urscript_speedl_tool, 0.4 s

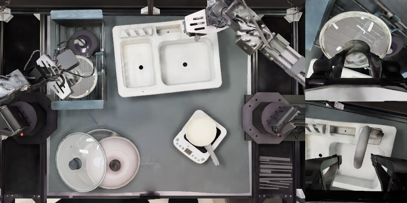R 149 747 244, -19 96 18, 97 15 21, 55. L -270 808 105, 30 94 18, -57 2 82, 40. Camera 959, 1 100 2, 100 -1 0

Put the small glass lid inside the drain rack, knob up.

speedl(in_tool([0.000, 0.000, 0.001, 0.00, 0.00, 0.00]), a=5) # right
rq_move(0) # right
speedl(in_tool([0.043, 0.003, 0.120, 0.00, 0.00, 0.00]), a=5) # left
rq_move(255) # left
